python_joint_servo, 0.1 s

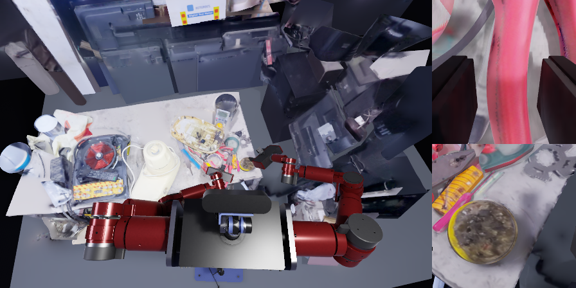R joints 157 -65 -15 89 39 -35 -133, 487 -179 153, 44 43 -79, 69 -72 0, 73. L joints -99 -123 148 -42 30 60 -55, 411 13 35, 39 -13 -91, -32 -95 0, 30. Camera -85 47 1392, 46 1 -89, 3 -100 1
right.servo_j([2.746, -1.128, -0.257, 1.552, 0.677, -0.611, -2.329])
right.gripper.move(0.073)
left.servo_j([-1.733, -2.150, 2.581, -0.737, 0.515, 1.044, -0.953])
left.gripper.move(0.030)

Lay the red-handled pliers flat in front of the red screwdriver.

right.gripper.move(0.072)
left.servo_j([-1.736, -2.150, 2.580, -0.724, 0.517, 1.034, -0.959])
left.gripper.move(0.000)
